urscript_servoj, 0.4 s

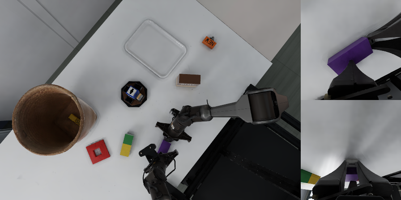R joints 53 117 -62 55 32 77, 199 74 17, -13 50 -86, -97 -26 0, 23. L joints -28 87 -31 -27 36 9, 173 151 40, -4 -26 -97, -28 -92 26, 0. Camera 335 44 938, 5 -6 -100, -77 -64 0
servoj([0.9164, 2.0334, -1.0857, 0.9663, 0.5647, 1.3498]) # right
rq_move(195) # right
servoj([-0.4817, 1.5271, -0.5452, -0.4775, 0.6209, 0.1646]) # left
rq_move(255) # left

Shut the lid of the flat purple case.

servoj([0.9164, 2.0334, -1.0855, 0.9665, 0.5646, 1.3511]) # right
rq_move(255) # right
servoj([-0.5114, 1.5398, -0.5049, -0.5208, 0.5723, 0.1714]) # left
